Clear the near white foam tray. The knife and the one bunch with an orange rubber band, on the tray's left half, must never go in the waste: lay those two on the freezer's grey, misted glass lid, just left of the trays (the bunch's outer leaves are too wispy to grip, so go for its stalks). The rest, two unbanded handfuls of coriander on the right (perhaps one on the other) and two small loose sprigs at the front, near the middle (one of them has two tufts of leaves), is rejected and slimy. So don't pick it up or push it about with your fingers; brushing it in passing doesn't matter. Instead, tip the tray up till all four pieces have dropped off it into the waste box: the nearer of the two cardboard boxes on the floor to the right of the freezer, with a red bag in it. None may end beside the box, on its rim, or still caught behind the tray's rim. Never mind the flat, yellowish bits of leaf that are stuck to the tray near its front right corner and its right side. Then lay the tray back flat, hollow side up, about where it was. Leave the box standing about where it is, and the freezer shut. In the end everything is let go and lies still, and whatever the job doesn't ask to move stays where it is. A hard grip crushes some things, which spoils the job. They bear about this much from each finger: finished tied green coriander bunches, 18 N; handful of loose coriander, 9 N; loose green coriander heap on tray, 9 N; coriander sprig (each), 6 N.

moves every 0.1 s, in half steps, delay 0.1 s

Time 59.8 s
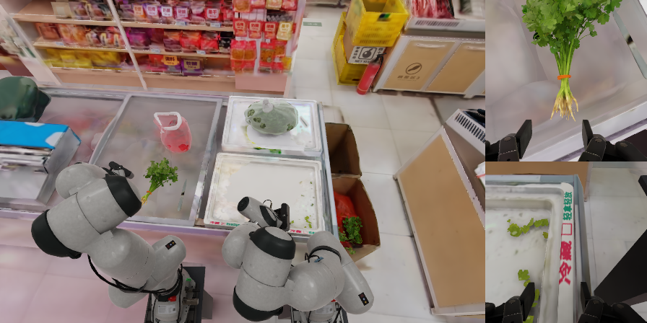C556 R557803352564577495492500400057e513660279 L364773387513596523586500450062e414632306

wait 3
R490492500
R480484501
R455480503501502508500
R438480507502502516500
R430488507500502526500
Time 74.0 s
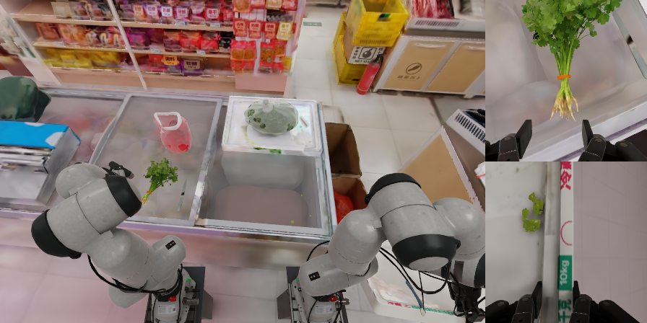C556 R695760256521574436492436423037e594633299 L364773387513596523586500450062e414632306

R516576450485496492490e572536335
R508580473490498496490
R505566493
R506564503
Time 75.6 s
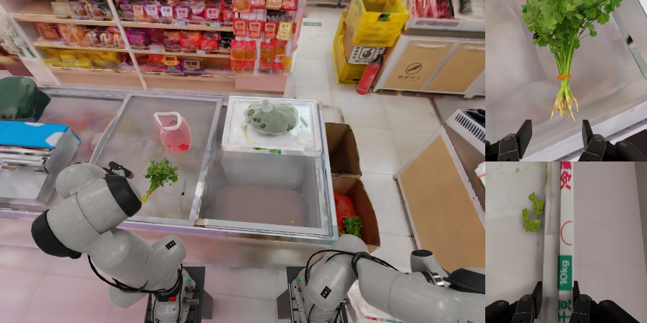C556 R696812249525566430492429430037e632665256 L364773387513596523586500450062e414632306

R503528519
R503524517
R504522515
R500516510
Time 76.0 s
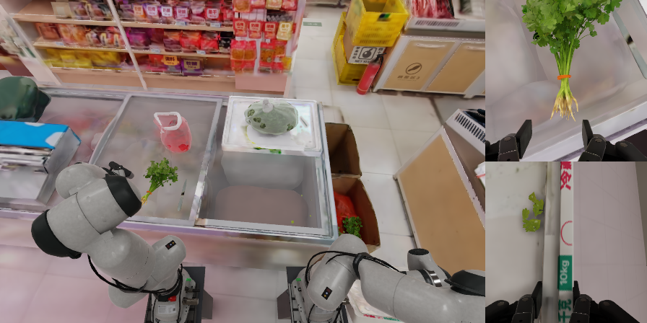C556 R697816251525566430492429430037e635669255 L364773387513596523586500450062e414632306

R502516510
R502516512
R502518514
R502516514
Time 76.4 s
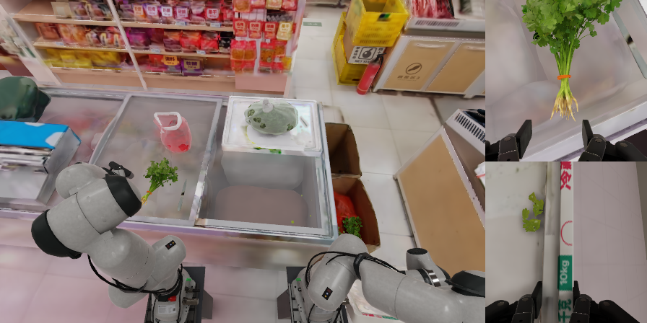C556 R697818252525567430492429430037e637671255 L364773387513596523586500450062e414632306

R503510509
R501508506
R499506506
R499506506
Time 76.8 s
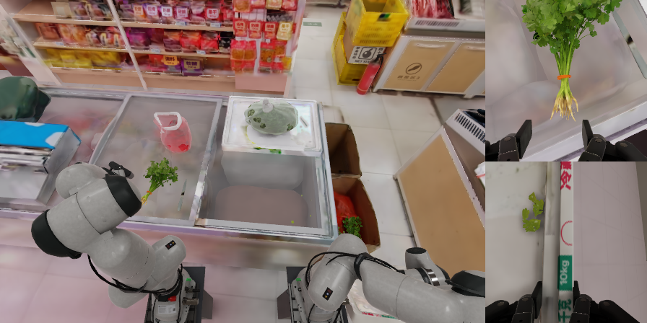C556 R697819253525566430492429430037e638672256 L364773387513596523586500450062e414632306

R501506506
R501506506
R499504506
hold
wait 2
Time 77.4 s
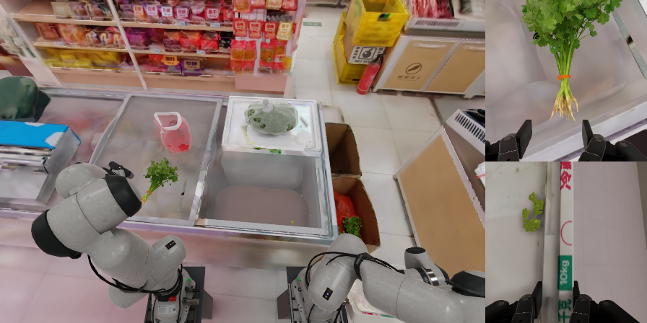C556 R697820254525567430492429430037e638672256 L364773387513596523586500450062e414632306

hold
R502500514
R504500527
R504496539
R506492541
R504482529
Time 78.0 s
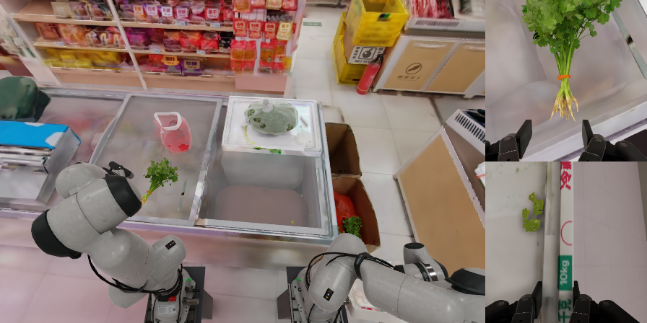C556 R698820260526567430492430429037e639673257 L364773387513596523586500450062e414632306

R500476512
R498470500
R496470499e486468514
R496470499e485468516
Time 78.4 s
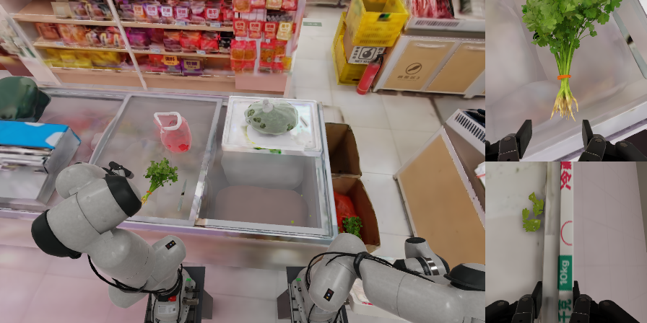C556 R698815263526567430491430430037e638670260 L364773387513596523586500450062e414632306

R498472500
R498472500
R498474500
R496472497
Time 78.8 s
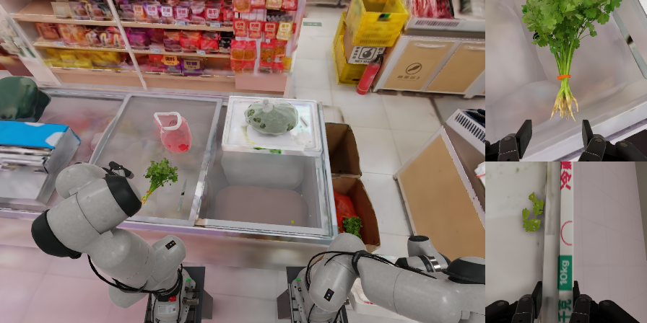C556 R698810263526567430491429430037e636665262 L364773387513596523586500450062e414632306

R496472497
R496472499
R498472500
R498472500
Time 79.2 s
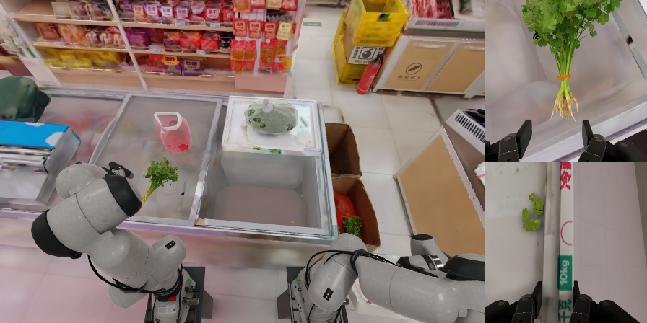C556 R698804263526567430491429430037e633660263 L364773387513596523586500450062e414632306

R496472499
R496474499e483474518
R496474499e483474520
R498474500
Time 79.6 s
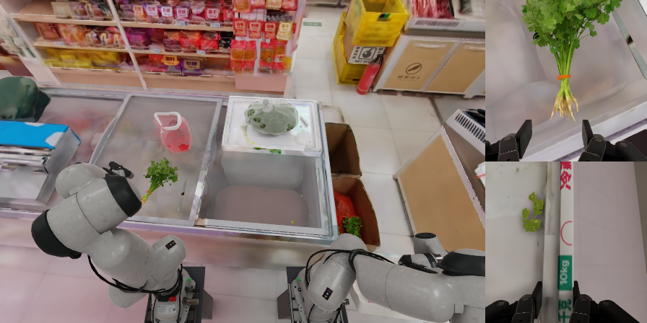C556 R698799263526567430491430430037e629656264 L364773387513596523586500450062e414632306

R498474500
R498474500
R496474499
R496474499
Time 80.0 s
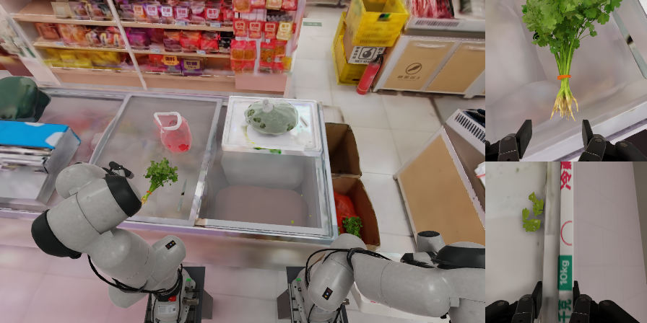C556 R699794263526567430491429430037e626652267 L364773387513596523586500450062e414632306

R496474499
R498474500
R498474500
R498476500
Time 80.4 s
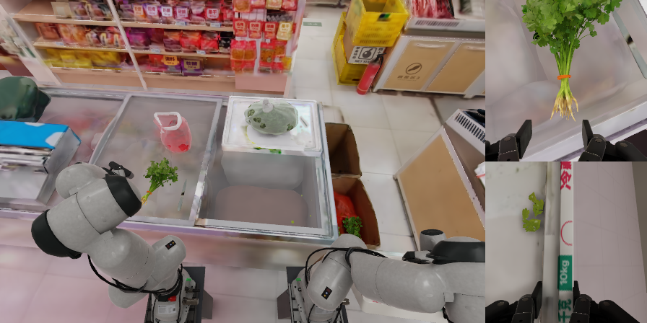C556 R699789263526567430491429430037e622648269 L364773387513596523586500450062e414632306

R496476499
R496476499
R496476499
R498482500e485484520
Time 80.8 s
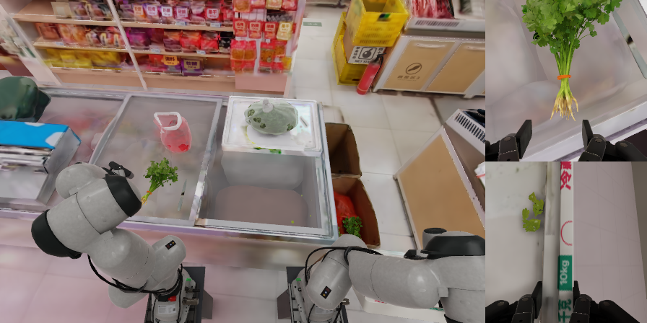C556 R698784263526567430491429430037e619645271 L364773387513596523586500450062e414632306

R498488500e489488519
R498494500
R498496500
hold
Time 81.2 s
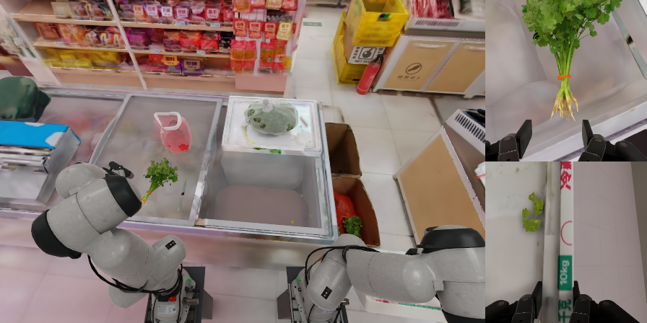C556 R698782263526567430491429430037e617643274 L364773387513596523586500450062e414632306

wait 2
R498494500
R498492500
R498484500
R498478502
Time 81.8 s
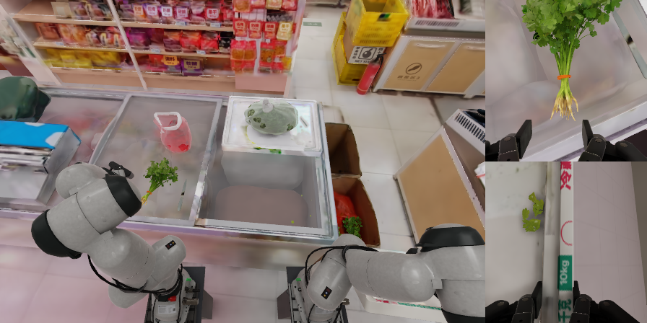C556 R698781262525567430491429430037e616642275 L364773387513596523586500450062e414632306

R500472502
R500472502
R501474506
R500474510
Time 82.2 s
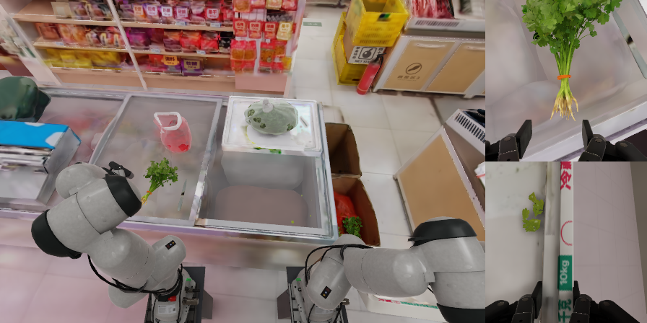C556 R699776263525567430491429430037e612640277 L364773387513596523586500450062e414632306

R503474517
R505474519
R507478519
R509478522
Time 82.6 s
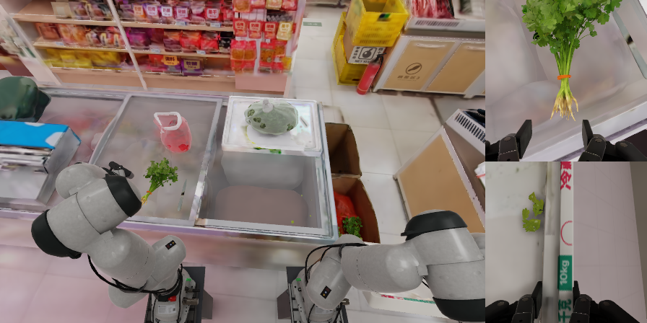C556 R700771266526567430492430429037e609638281 L364773387513596523586500450062e414632306

R510478524
R512478526
R514482528
R514486528
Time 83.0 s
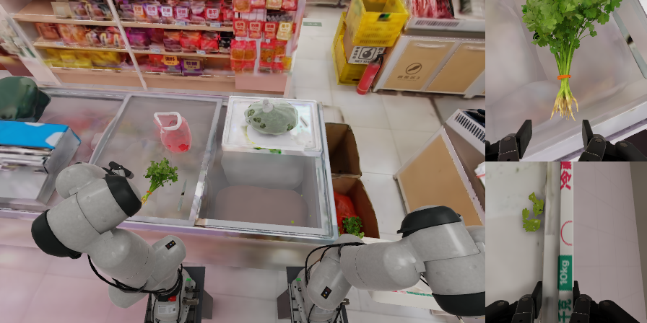C556 R702766271526567430492430429037e608637283 L364773387513596523586500450062e414632306

R517486531498500502490
R519486533496500501490
R519484535494502501490
R519484535494502501490
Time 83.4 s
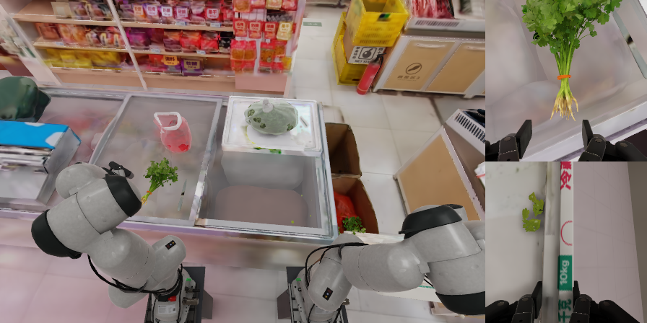C556 R706763278526565429492428431037e610638284 L364773387513596523586500450062e414632306

R519482535494502501490e522510514
R520480538493500503490e522510518
R518478541491500503490
R518478541491502503490
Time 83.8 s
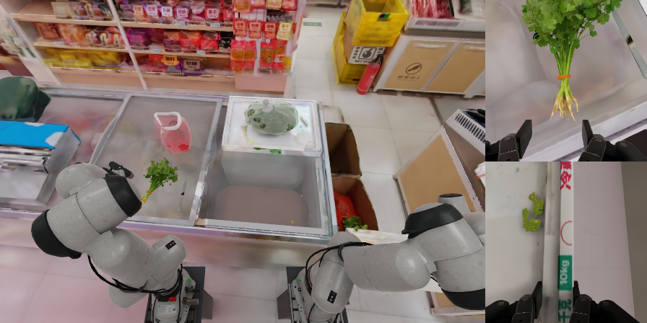C556 R709759285525562426492425434037e614640286 L364773387513596523586500450062e414632306

R518482541491502503490
R517480545492500501490
R512476550490500500490
R510476550488502502490
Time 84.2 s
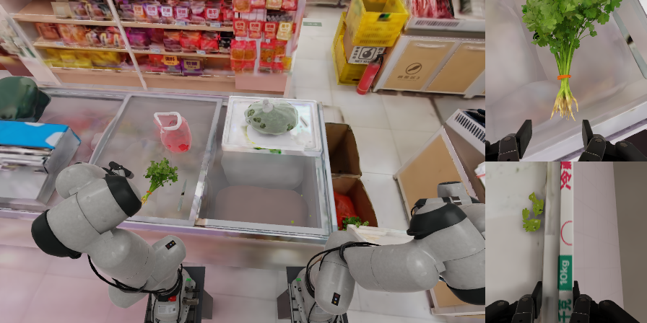C556 R713754294525558422493421439037e620644289 L364773387513596523586500450062e414632306

R514478553488502502490
R514480555488502502490
R514478555486500502490e530526541
R513476557486500502490e529530547
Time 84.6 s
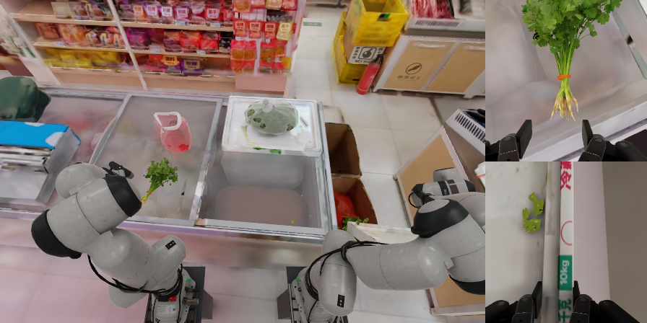C556 R715750306524551417494416446037e627648294 L364773387513596523586500450062e414632306

R513478561486502502490
R510482554485502504490
R511490536490502502490
R508492530492500501490
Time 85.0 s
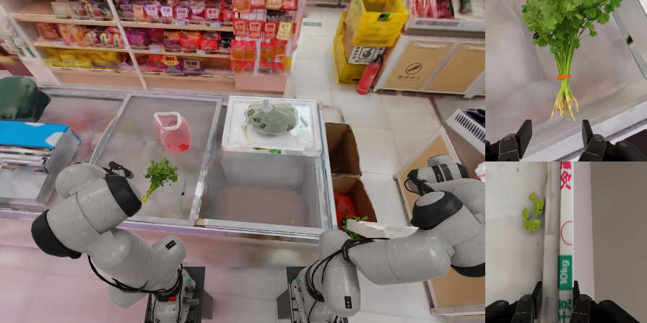C556 R717746316523544413495411454037e632654302 L364773387513596523586500450062e414632306

R506488525494500501490
R506490529492500501490
R504496525494502501490
R506496515494502501490
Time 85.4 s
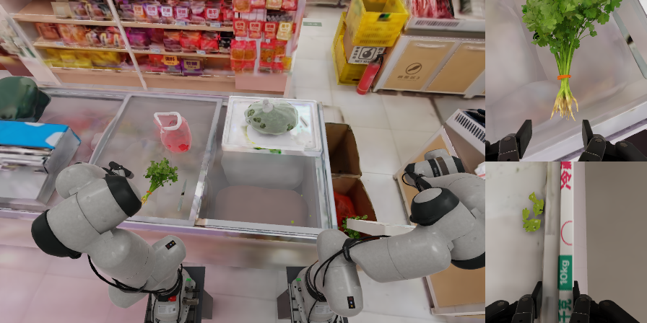C556 R718744323523539411496409459037e635658307 L364773387513596523586500450062e414632306

R505496507e500506516
R505496509e498504516
R502498514498500500490
R502496514496500499490
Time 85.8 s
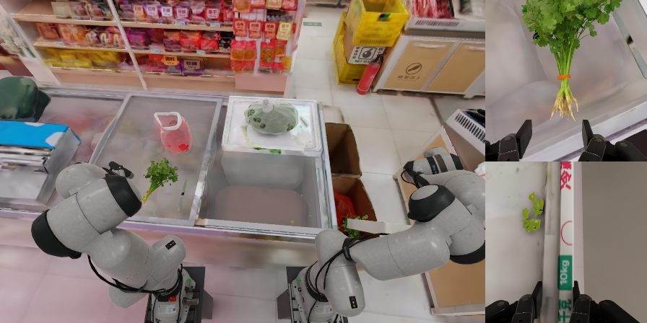C556 R719743325523537410496408461037e636660310 L364773387513596523586500450062e414632306

R502498512
R503500509
R501498504
hold
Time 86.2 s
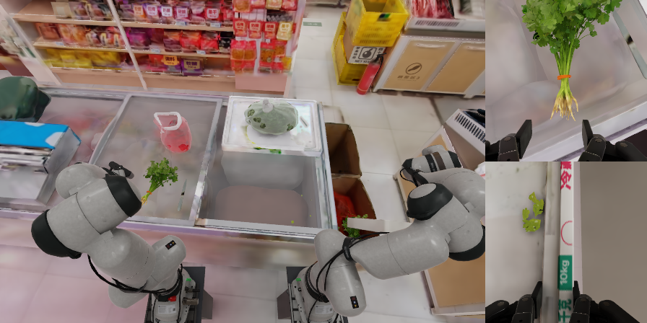C556 R719743327523536410495408462037e636661312 L364773387513596523586500450062e414632306

hold
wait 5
R504492515496496499490
R508484530494494499490
R508476554490490496490
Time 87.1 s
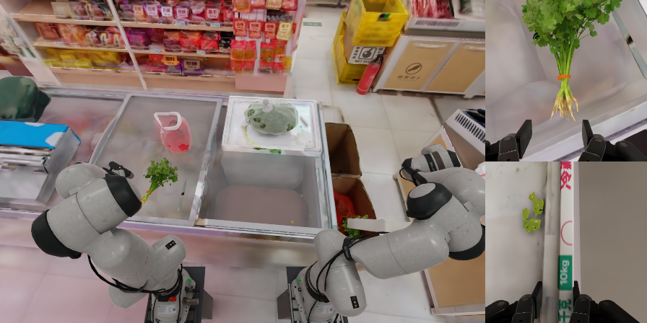C556 R719742329525534409496407464037e636662313 L364773387513596523586500450062e414632306

R509472562491488495490
R508476554491490495490
R504476551492490497490
R506474556490488496490
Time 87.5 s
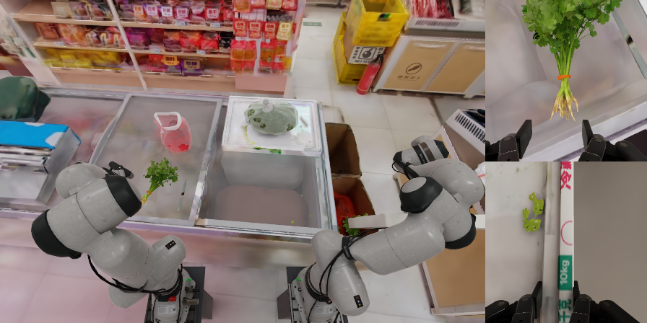C556 R721737341533528410496405469037e635665320 L364773387513596523586500450062e414632306

R501474557491488495490
R495476558491490495490e481508542
R497478558493490495490e479508541
R495476558493488493490
